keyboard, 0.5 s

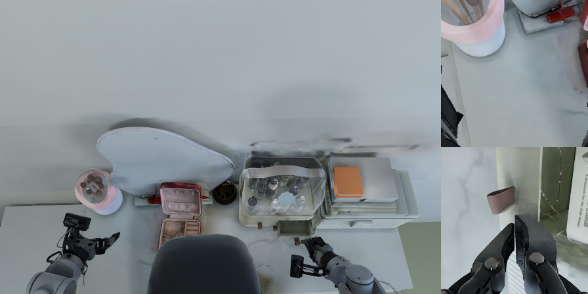R 291 1208 251, -38 65 65, 0 -71 71, 0. L -387 1097 265, 18 59 79, 98 -1 -22, 121. Camera 1299, 0 89 45, 100 0 0

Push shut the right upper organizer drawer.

R> a1 w33
